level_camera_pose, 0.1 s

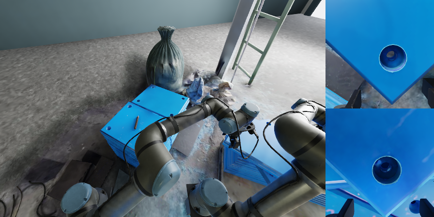R 915 771 417, -3 100 0, -11 0 99, 87. L 420 763 426, 2 100 0, 11 0 -99, 87. Camera 1236, 1 73 68, 100 -1 0
R729693354497600500489500599087 L605691356502600500511500401087

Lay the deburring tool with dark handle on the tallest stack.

R729691354498600500489500599088 L605689356502600500511500401087
